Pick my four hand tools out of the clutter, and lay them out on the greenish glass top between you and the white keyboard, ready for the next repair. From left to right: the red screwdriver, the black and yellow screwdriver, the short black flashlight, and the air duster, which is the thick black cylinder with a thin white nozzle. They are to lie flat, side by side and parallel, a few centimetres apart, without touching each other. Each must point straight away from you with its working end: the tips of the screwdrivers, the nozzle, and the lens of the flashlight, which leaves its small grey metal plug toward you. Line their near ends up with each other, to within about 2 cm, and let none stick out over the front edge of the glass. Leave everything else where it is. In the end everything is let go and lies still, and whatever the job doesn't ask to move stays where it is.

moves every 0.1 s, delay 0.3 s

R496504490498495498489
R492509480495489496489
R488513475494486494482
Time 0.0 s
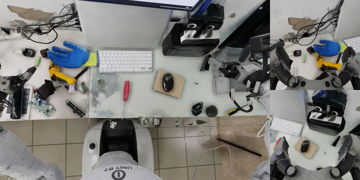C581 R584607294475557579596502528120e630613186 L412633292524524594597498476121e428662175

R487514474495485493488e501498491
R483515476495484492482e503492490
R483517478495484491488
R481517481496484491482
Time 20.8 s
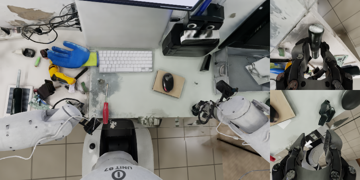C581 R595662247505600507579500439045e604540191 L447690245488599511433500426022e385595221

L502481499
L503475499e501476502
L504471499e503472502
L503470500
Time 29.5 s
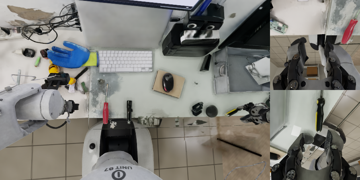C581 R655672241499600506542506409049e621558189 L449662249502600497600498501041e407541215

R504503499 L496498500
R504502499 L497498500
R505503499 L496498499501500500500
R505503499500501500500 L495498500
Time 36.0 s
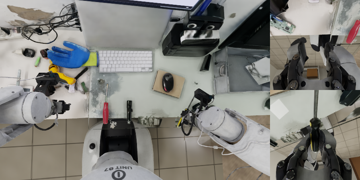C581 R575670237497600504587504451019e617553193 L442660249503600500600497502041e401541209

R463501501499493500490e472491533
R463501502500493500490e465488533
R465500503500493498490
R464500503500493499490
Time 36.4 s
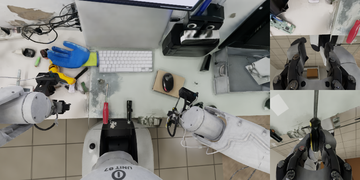C581 R561670238497600503591504460019e609551205 L442660249503600500600497502041e401541209

R463500504500493500490
R463499503500494500490e463493521
R463499503500494499490e460492519
R464499504500493499490
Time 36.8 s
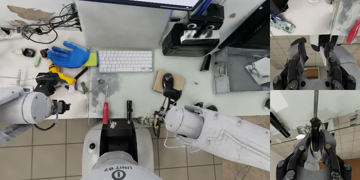C581 R546670239498600503595503468019e596547216 L442660249503600500600497502041e401541209

R463499504500493500490
R463499503500494500490
R463500503500494499490e461498510
R463501503499493499490e459498508
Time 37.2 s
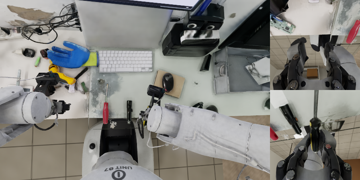C581 R532669240498600503597502476019e582545223 L442660249503600500600497502041e401541209

R463502504499492500490
R463504504500493500490
R464509504499492499490
R465512503498492499490e462510508
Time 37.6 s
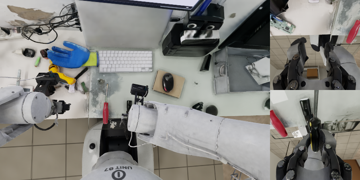C581 R517669241499600502599502485019e568545227 L442660249503600500600497502041e401541209

R473517503499493500490e466511507
R482521504500494500490
R491521501499496499490
R493520500
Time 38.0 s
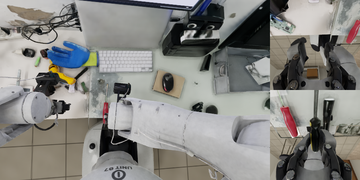C581 R503672242499600501600501495019e555549231 L442660249503600500600497502041e401541209

R496517499
R497514500499499500490
R498512500
R498511500
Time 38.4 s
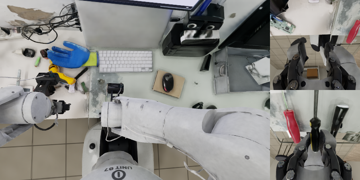C581 R499679243500600501600500500019e548554234 L442660249503600500600497502041e401541209

R499507499
R499506499e504509506
R499507500e505510507
R498507499
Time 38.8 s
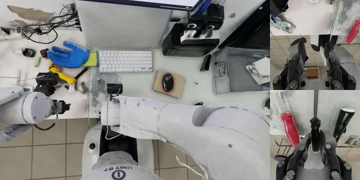C581 R499684243500600500600500500019e547558236 L442660249503600500600497502041e401541209

R499507499500499500490
R499507500
R499506499
R499503500
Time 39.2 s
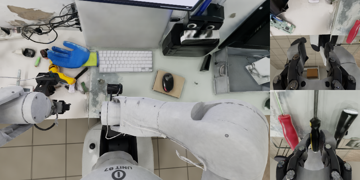C581 R499686243500600500600500501019e547560237 L442660249503600500600497502041e401541209

Re503504503
Re503504503
R498501499
hold
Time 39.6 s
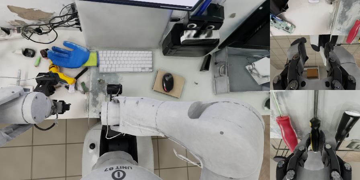C581 R499687243500600500600500501019e547562238 L442660249503600500600497502041e401541209

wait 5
R501500500500500500517 L492502500
R501500500500500500517 L484503501
R502487500500500500514 L479504501500500500507
R503475500 L477504503501500500507
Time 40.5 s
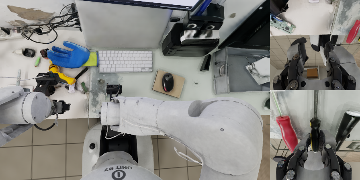C581 R499688243500600500600500502020e548562238 L442660249503600500600497501041e401541208

R508467503501501500500 L476504503501499501509
R514467503501502500500 L476504503501499501505
R522471502501503500500 L476504502501499500506e488505491
R527475502502503501500e519471479 L475505502e487506491
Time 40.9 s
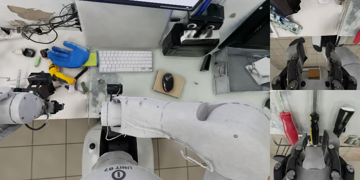C581 R500682243501600500600499501035e550558236 L434662249503600501600497501048e398541206

R533481502e519474478 L476505502500499500507
R537485504502503499500 L476504503501500501505
R537490504501503499500 L476504503501500501507
R536492503501503500500 L476505503
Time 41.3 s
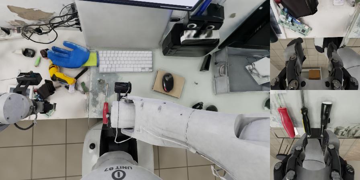C581 R508671243499600501600501498035e559549230 L424664250502600501600498501055e394543202

R537494502501503500500 L475505502
R537496501501503500500 L475505502e490506492
R537497501 L475505502501499500500e490506492
R537497501501503500500 L476505503
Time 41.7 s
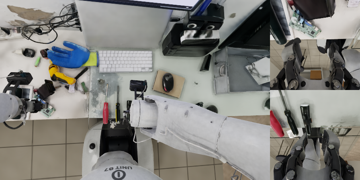C581 R523667245500600503600500495035e569543225 L414665251501600502600499501063e392544200

R537497502501504500500 L476505503
R537498501501503500500 L475505502501499501500
R537498501501503500500 L476505502
R537498500500503500500 L477504502
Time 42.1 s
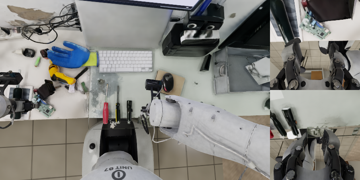C581 R537666246500600504600500491035e580541219 L405668251501600503600499501063e389546198

R537498501500503500500 L478504502
R537498502501504500500 L480504501
R537498502501504500500 L483504501
R537498501501503500500 L485504501
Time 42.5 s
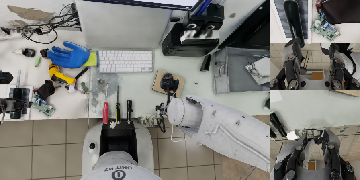C581 R552666247501600505599500488035e588540213 L396669252500600504600500501063e387547197

R536497501501503500500 L486504500
R536496502501504500500 L487504500501500500500
R532496502501504500500e515502483 L490504500
R528496502501503500500e513502484 L491503501
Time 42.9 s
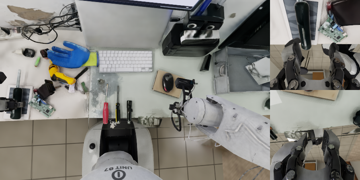C581 R567666248501600506599500484035e595540206 L389671252500600504600500502063e386549197

R522497501501503500500 L492503501
R519497502 L492504500
R515497501 L494504500
R514497501501502500500 L494504500
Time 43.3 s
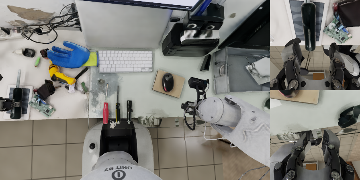C581 R579664248501600507598500480035e600540200 L386672253500600505600500502063e385550196

R512497501 L494504500
R510497501 L494504500
R506498501 L496503500
R505498500501501500500 L496503500500499501500
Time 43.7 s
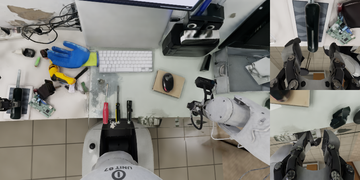C581 R585664249502600507598500478035e601540198 L383673253500600505600500502063e384551197

R505498500 L496503500
R506498500 L496503500
R506498500500501500500 L496502500
R507498501 L497503500
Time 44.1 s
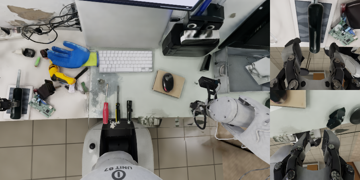C581 R587663249502600508597500477035e601539196 L382674253500600505600500502063e384552197

R505498501 L497503500
R502499500 L499502500
hold
hold
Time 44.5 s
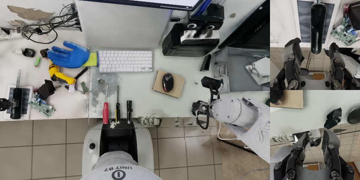C581 R590662249502600508597500476035e601539195 L380675253499600505600501503063e383552197

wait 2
L500505500
L501509500500501500500
L502519499500502500492
L503527500500502500492
L503528498499502500492
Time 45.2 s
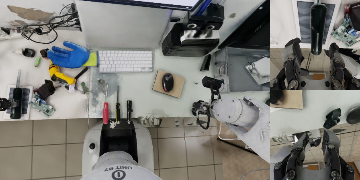C581 R590662249502600508597500476035e601539195 L381676253499600505600500502063e383553198

L502524498
L500516499
L499509499
L499503500500500500460
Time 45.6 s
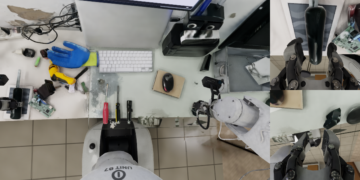C581 R590662249502600508597500476035e601539195 L382686253500600505600500499054e382559202

L499501500500500500460
L500501500500500500460
L500501500500500500465
L500500500500500500465
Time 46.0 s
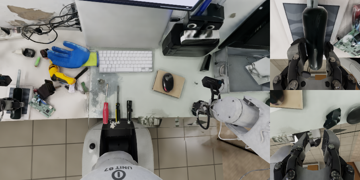C581 R590662249502600508597500476035e601539195 L382689253500600505600500499038e381561204

L500500499500500500465
L500495499
L500491499
L500481500
L500474501
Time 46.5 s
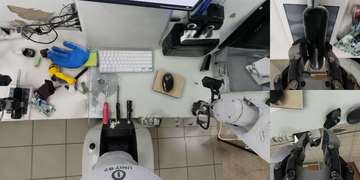C581 R590662249502600508597500476035e601539195 L382689253500600505600500499036e381561204

L500469502
L500469501
L500480501
L500492502
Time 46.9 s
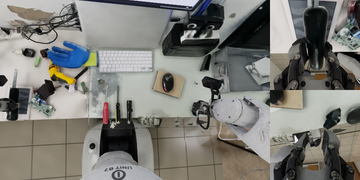C581 R590662249502600508597500476035e601539195 L382682252500600504600500499036e382556200

hold
hold
hold
L512492499
